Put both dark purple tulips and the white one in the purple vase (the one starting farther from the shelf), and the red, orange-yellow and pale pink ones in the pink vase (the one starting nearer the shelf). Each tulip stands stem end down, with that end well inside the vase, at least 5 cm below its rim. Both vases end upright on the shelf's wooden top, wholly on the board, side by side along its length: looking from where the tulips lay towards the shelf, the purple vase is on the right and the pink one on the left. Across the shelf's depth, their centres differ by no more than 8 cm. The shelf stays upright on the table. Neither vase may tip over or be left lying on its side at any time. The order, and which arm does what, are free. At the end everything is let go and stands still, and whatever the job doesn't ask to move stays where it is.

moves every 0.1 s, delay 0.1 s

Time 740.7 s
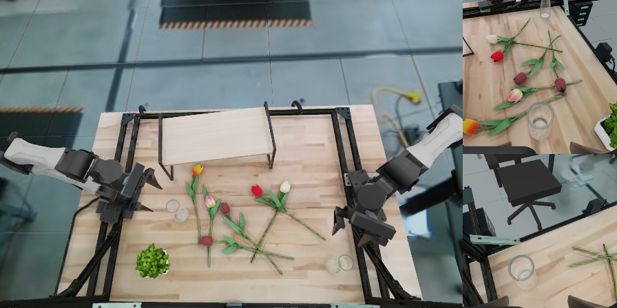C564 R571713280468565430409499541074 L427716315574563478473498404074

R512518493501491498500 L498509502502499503500
R507511496500495498500 L499506502
R506510497500496498500 L499504501
R506512499501497497500 L499502500
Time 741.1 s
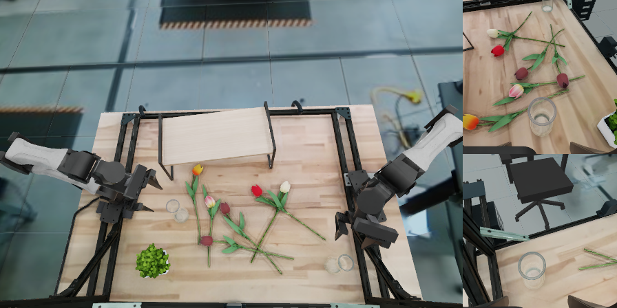C564 R573714278472564428407499536074 L427718316573565480474499403074

R506512500501497497500
R506512500502498497500
R504508500501498498500
R502504500
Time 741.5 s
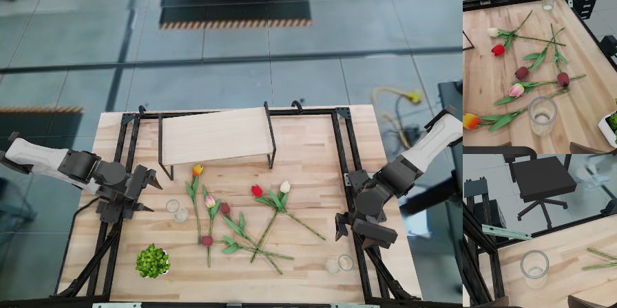C564 R574717278474565428406500534074 L427719316573565480474499403074

R501502500
hold
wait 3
R499509494 L505509497500501501500
R499517488 L512517495
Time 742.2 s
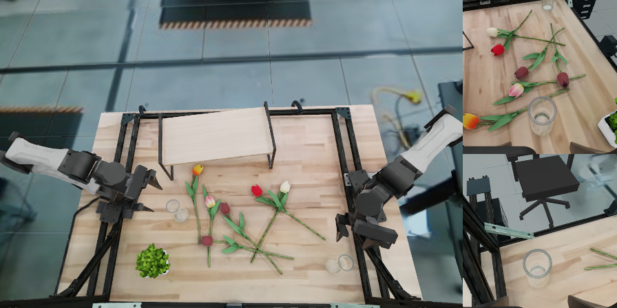C564 R574717278475564428405500532074 L426719316573565480474499403074

R496524480 L521524492
R490523476 L529523490
R484519475500505501500 L534514489498501494500
R482514475499506503500 L536506490497500491500
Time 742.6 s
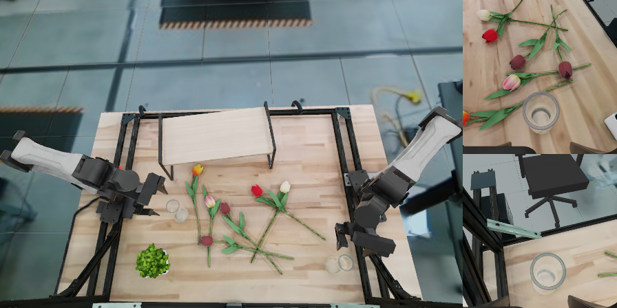C564 R575727271481567428404503528074 L430731314566572481473499404074

R482508479498506504500 L533500491497500490500
R484503482497505504500 L529496492497500490500
R487500489498505503500 L522493494497500491500
R490499494499505502500 L516492496498500493500
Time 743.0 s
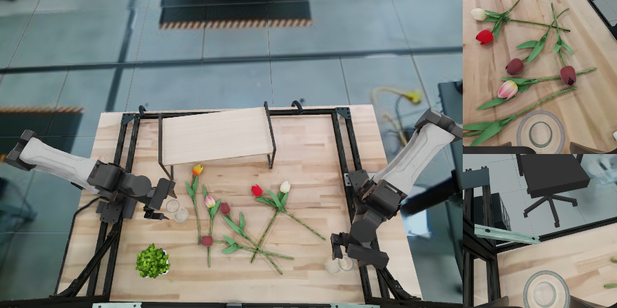C564 R572730266479566428404502529074 L436734312568571481473499404074

R494499497499504502500 L511492497498500494500
R495500499500504501500 L508494498498500495500
R496501501501504501500 L507494498498500496500
R497502501501504500500 L507494498499500496500
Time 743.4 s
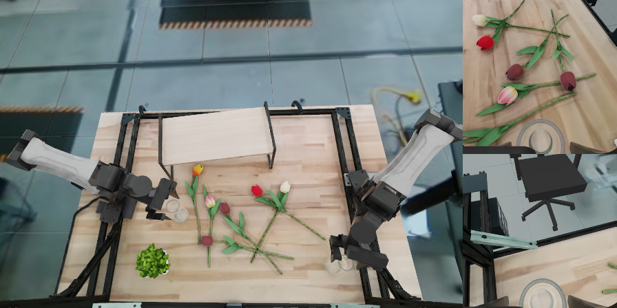C564 R571730265478565427405501530074 L438733312570569480473499404074

R497501501501503500500 L506495499499500497500
R498501501 L504496499
L502498500
hold
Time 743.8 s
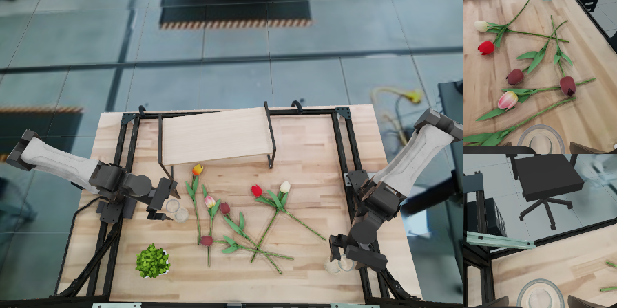C564 R571730265476565428405501533074 L439732312572567480473499404074

hold
hold
R498504495 L505504498
R496508491 L511508497
R496506491500499500460 L510507497500501500460
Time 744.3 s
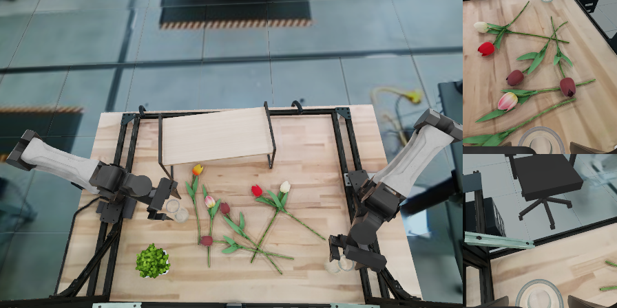C564 R570732264477566429405501533067 L441734311571568480473499404067

R497502494499500501460 L507503498500501499460
R498497497498500502463 L503499499499501498463
R499497498498500502480 L502499499499501498480
R499497498498500501480 L502499499500501499481
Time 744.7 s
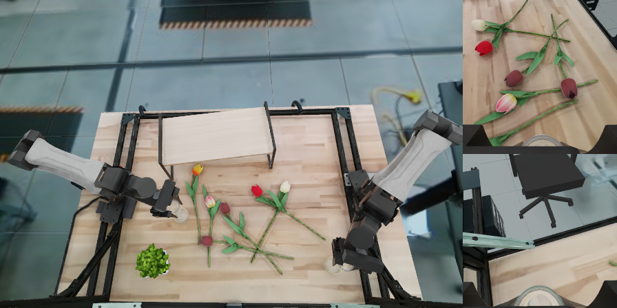C564 R570733264476567429406501533043 L441734311571567480473499404043

R499497498498500501480 L501499499500501499481
R499489499 L501493499
R499480499 L501488499
R495470502499502501490 L501480499
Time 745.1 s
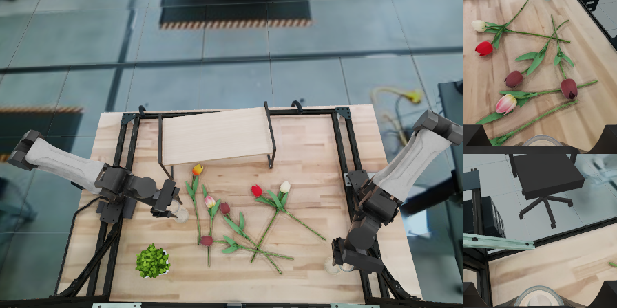C564 R570733264476566429406501533043 L442734311571567480473499404043

R490459506499504501490 L501472499
R478452514498510502490 L503463503499499499490
R467452523498516502490 L505458506499497498490
R460458536499522501490 L507457513499494498490
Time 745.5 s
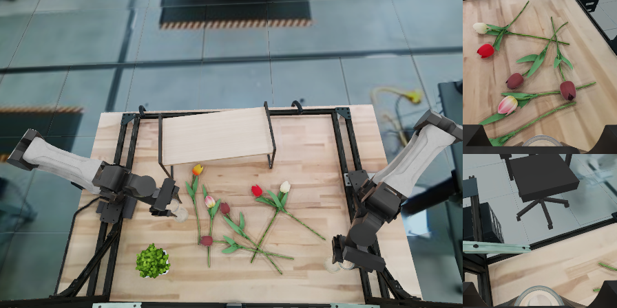C564 R565723266470565430408500540043 L443728311571567480474499403043

R458463543500524500490 L506459517500492499490
R456463551501527499490 L506459523500490500490
R455460554500528499490 L507459526500489500490
R454459557500529500490 L508458531501487501490
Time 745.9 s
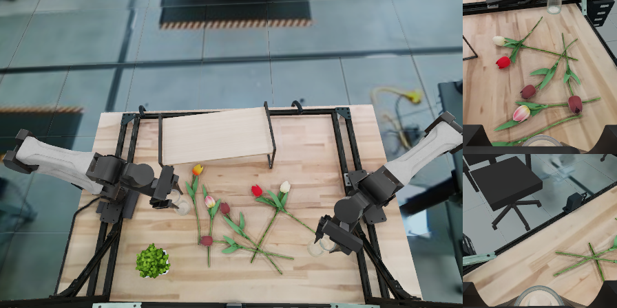C564 R550714281450565442424500565043 L446717317575565487484499401043

R455462558500529499490 L507459532501486502490
R458467560500529498490 L506458535501485503490
R460469561500529498490 L505457537500484502490
R462468563500528498490 L504458540500483502490
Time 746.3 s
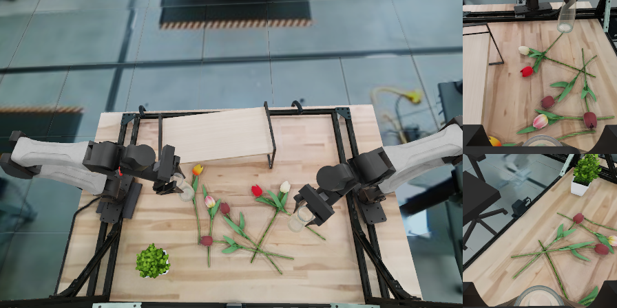C564 R535704300434565461449500586043 L451704328576565498499499400043

R462467564500528499490 L503459541500482502490
R463467566499528499490 L502463543500482503490
R465468567499528500490 L501467545500482503490
R467470568499528500490 L500474547500482503490
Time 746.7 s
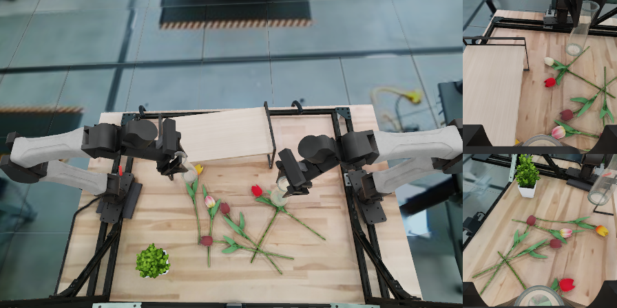C564 R522696321426565483478500597043 L455692341576565511516498401043

R468471569499528500490 L499480547500483503490
R470473570499527500490 L498486544500485502490
R471474572499528500490 L499488542500487502490
R475477571500527500490 L499492537500489501490
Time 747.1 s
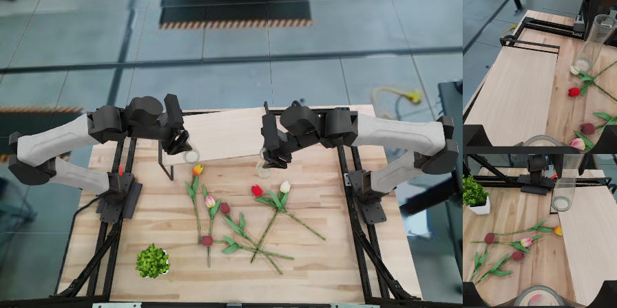C564 R511690343424564504506500600043 L457689356571566524533498406043

R478480569500526499490 L501493534501491500490
R483487563499524499490 L501500526501493499490
R486492558499522499490 L503503520502496498490
R492502545499518500490 L505506512502498497490
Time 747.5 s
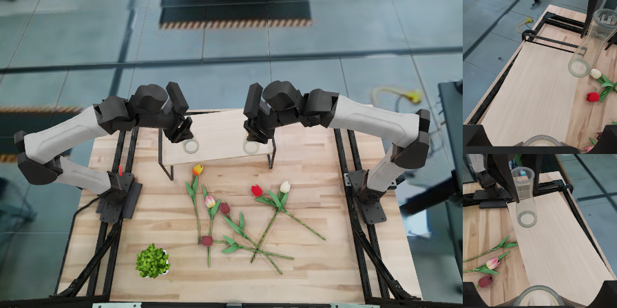C564 R502687363427564523530500595043 L456691365567568530543498410043

R495509535499514500490 L505512506502500498490
R498513521500509501490 L503512503
R497515514500505502490 L503508502502501497490
R497516511500503502490 L504501503503501496490
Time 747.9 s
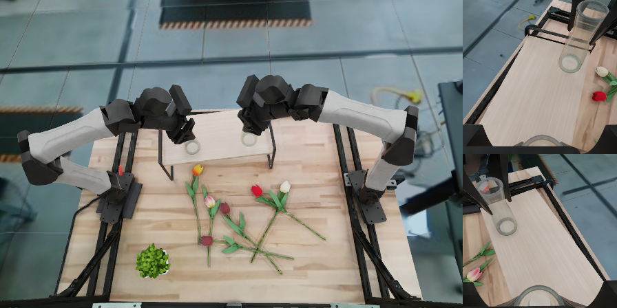C564 R502693369431567529540500592043 L457697366566569531544498410043

R497509510501502503490 L502501502503501497490
R496500510501502504490
R500500509 L497501500
R503500507 L496501499
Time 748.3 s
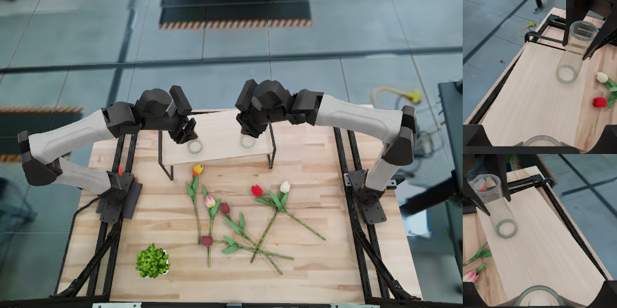C564 R500695370430565530540501592043 L458697367569565532544498410043

R504500507 L495501499
R504500507 L495501499
R504500507 L495501499
R504500506 L495501499
R503500504 L496501499
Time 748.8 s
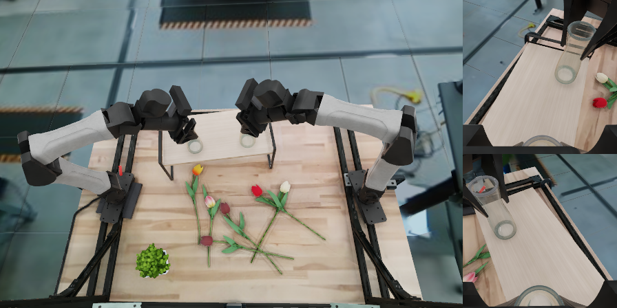C564 R501695371430565531541501591043 L458697367569565532543499410043

R502500502 L496501499
L497501499
L497501499
L497501499
L497501499
L497501499
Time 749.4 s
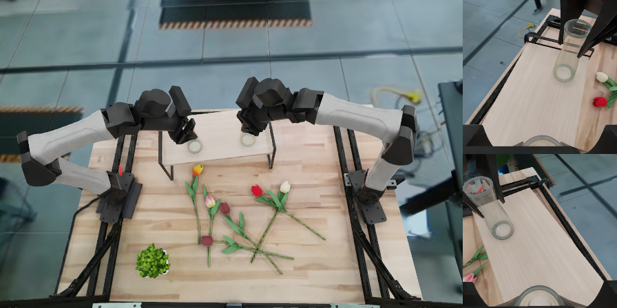C564 R501695372430564531542501591043 L458697367569565532542499409043

L498501499
hold
hold
hold
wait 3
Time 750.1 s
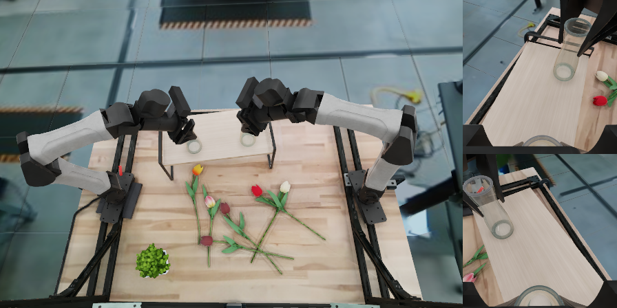C564 R501695372430564531541501591043 L458697367569565532542499409043

R501500500500500499532 L500501500499500500532
R502500500500500499532 L500501500499500500532
R501500499500500500528 L500501500499500500528
R501500498499501500507 L502499502500499499507
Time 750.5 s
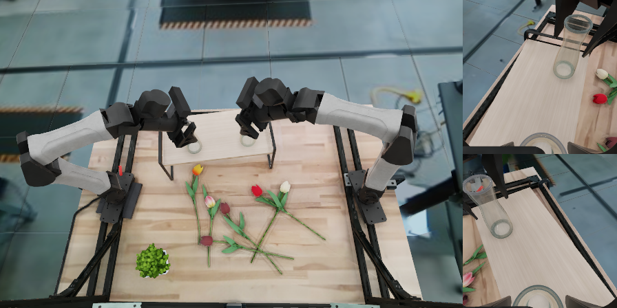C564 R501696372430565531541500591076 L457698366567567531542499409075

R500500498 L503498502
R500500498 L503498502
R500499498 L503498502
R506494495 L498493499
R512488493 L492488497
R517483491 L487483494
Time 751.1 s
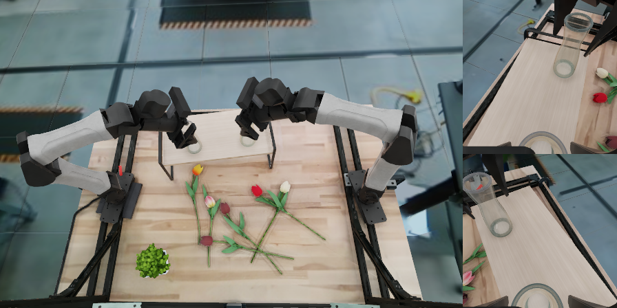C564 R502696372431566531541500591075 L456698366567567531542499409074

R521478489 L482479491
R522478489 L480476491
R522481489 L480475491
R522485489 L481475491
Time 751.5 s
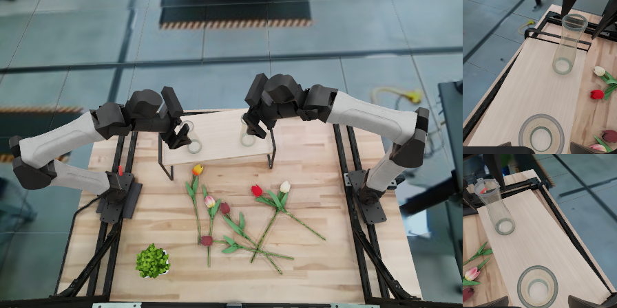C564 R508688369430564532541500591075 L451693364568566531542499409074

R522486489 L480477491
R524484488499500498474 L479477490
R527480487499500499474 L477477489499500501500
R532483477497501496487 L474474487500499500500
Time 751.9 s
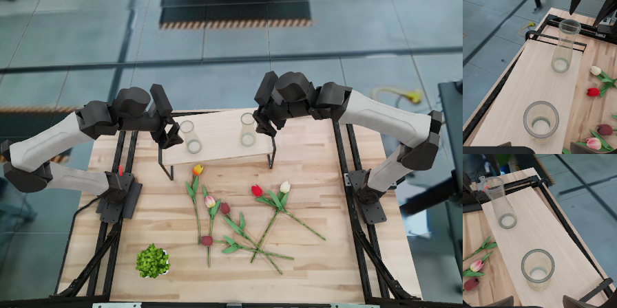C564 R515685366431566531541500591040 L446688362568566531542499409074

R535487468495502494508 L471472485
R534506456490504487500 L471473481503494496500
R531525445487505482500 L474475479505490493500
R527542441484507477500 L483484482506486490500
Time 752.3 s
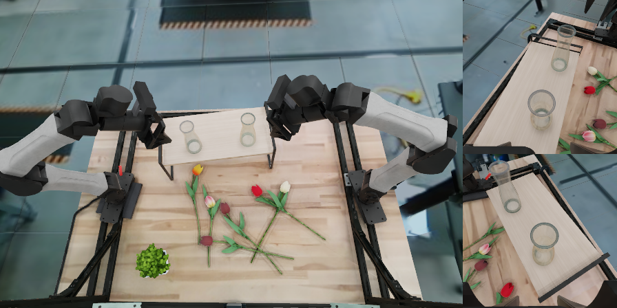C564 R525684354438574527543503590047 L438679356571562534544500410074

R526552442483509474500 L490492489506483489500
R527560443484511471500 L496502499505482491500
R525566443484511469500 L503502505505482491500
R524567443485511468500 L505497508504486492500
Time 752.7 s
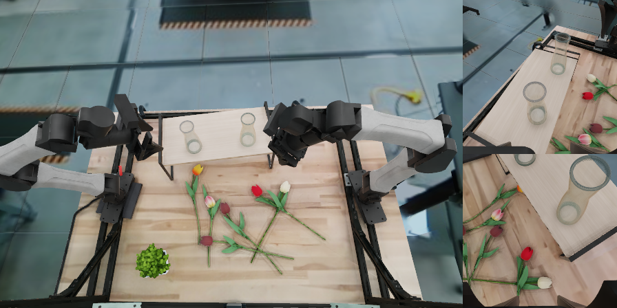C564 R532700333463592514549506587047 L435680351570555546554502416074

R524564443486512470500 L505492508503490492500
R522563445488512472500 L504491507502493493500
R520563445488511474500 L504492504501495494500
R514566455490510480500 L504494502501497495500
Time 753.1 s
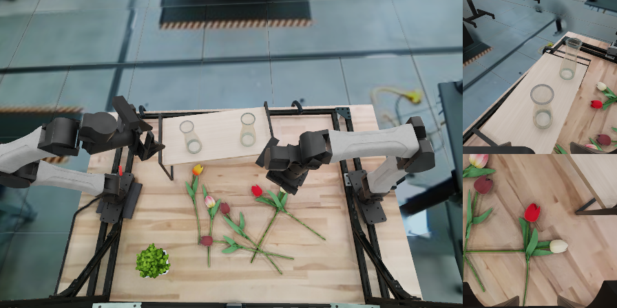C564 R538716319488599508556500583047 L435679353569552551559502419074

R508569464491508485500 L505495501501498496500
R498561477494506494500 L504496500500499497500
R487553483495504501500 L503497500
R482534487496502506500 L502499500
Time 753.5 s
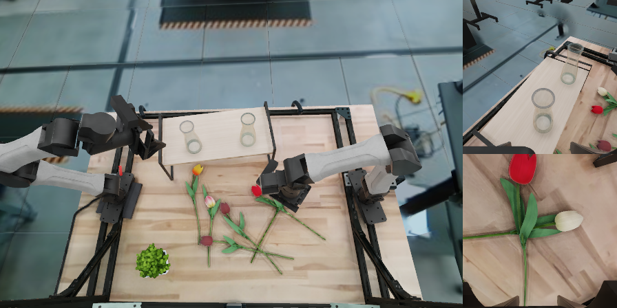C564 R545735313507600504561493579047 L436678353569550552560500420074

R481521488496501507500
R484512489496500506500
R487510490496500504500
R491509490496500502500
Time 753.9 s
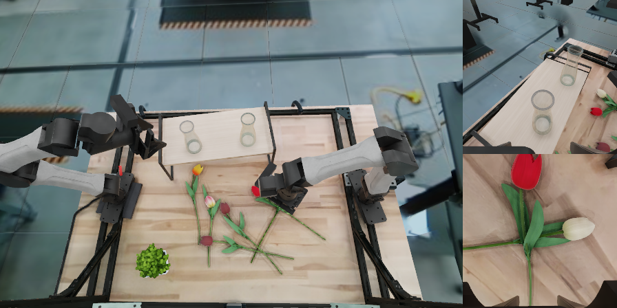C564 R542738313502600503562496578047 L437677353570549552560499420074

R493509490497500502500
R495508492
R497506494
R498503498
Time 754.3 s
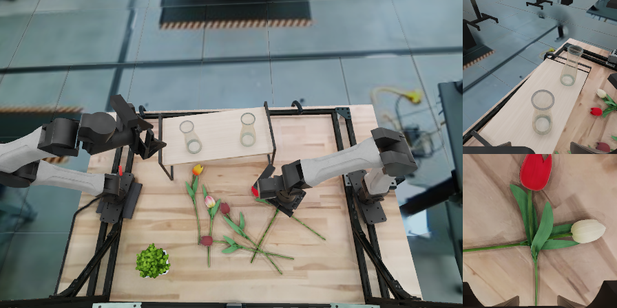C564 R540740310501600501562499578047 L437677353570549552560499420074

hold
hold
hold
hold
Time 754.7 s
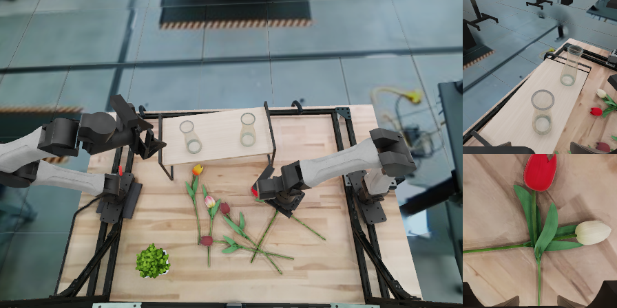C564 R540740310500600500562500578047 L437677353570549552560499420074

R501508501500498499500
R501516500500497499500
R501523500500496500500
R499526500500496501500
R496524500500497502500
R493522499500497503500
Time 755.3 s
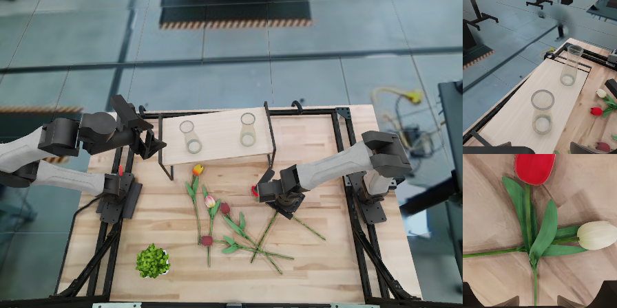C564 R542748310503600501562498579047 L437678353570549552560500420074

R493519499500497503500
R494516499500497503500
R494512500500497503500
R495510500500497503500
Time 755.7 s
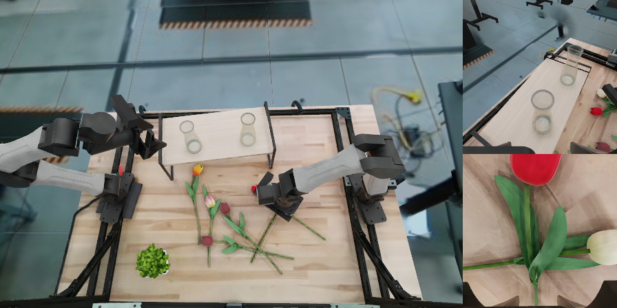C564 R541754310502600501561498579047 L437678353570549552560500420074

R495507500500497502500
R496507500500497502500
R497506500
R498506500
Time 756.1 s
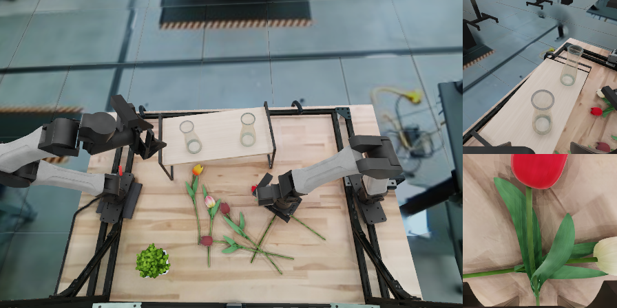C564 R540756310501600500561499579047 L437678353570549552560500420074

R499506500
R498506500500498501500
R498506500
R499505500
R499505500
R499506500
R499506500
R499506500
R499505500
R499505500
R499505500500498500460
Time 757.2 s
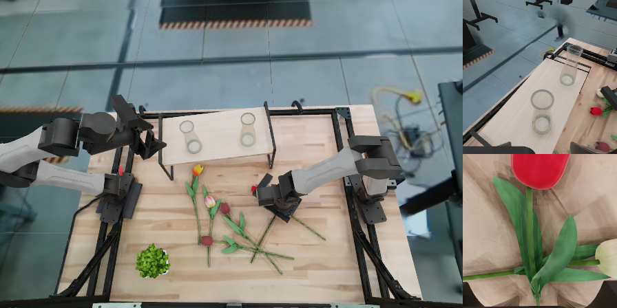C564 R540757310501600501561499579041 L437678353570549552560499420074

R499506500500498500460
R498505500500499501466
R497503500499499501487
R497503499
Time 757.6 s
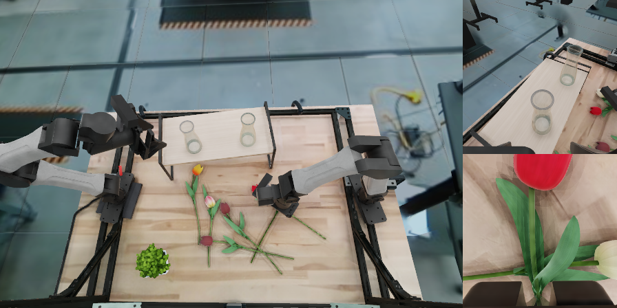C564 R540757310501600501561499580003 L437678353570549552560499420074

R497503499
R497502499
R498487499
R498471499
R491453503501498504498
R483435507502498508498
R468423516506496518498
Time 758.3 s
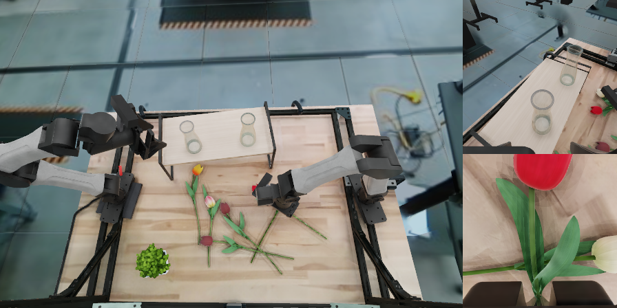C564 R539751310500600500560500580003 L437678353570549552560499420074

R459421525510495524498
R457425532513495526498
R456429539516496526498
R456430542518497526498
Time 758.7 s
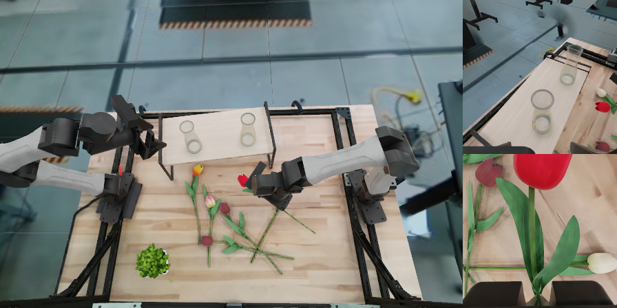C564 R524731314475597505555510583003 L437678353570549552560499420074

R454428543519497528498
R451422542519497531498
R449417541519498533498
R449412541519498534498
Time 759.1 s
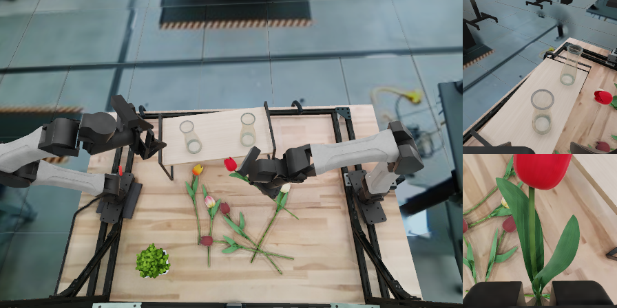C564 R511717323453587516549510587003 L437678353570549552560499420074

R450409540519499534498
R454406539520500534498
R457402538520501534498
R461399538520502534498
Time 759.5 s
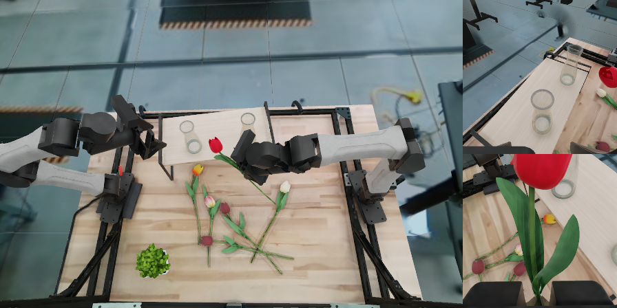C564 R495697331429565526542510590003 L437678353570549552560499420074

R463395538520502534498
R466393539520503534498
R469393538520504533498
R471396537520505532498
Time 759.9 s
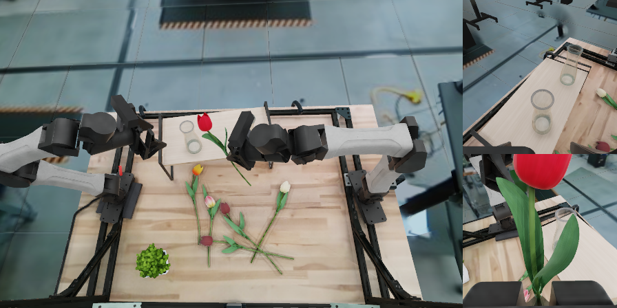C564 R484675338415541532539508592003 L437678353570549552560499420074

R472401537520505531498
R471409539520506530498
R471415541521506529498
R471426544521507527498
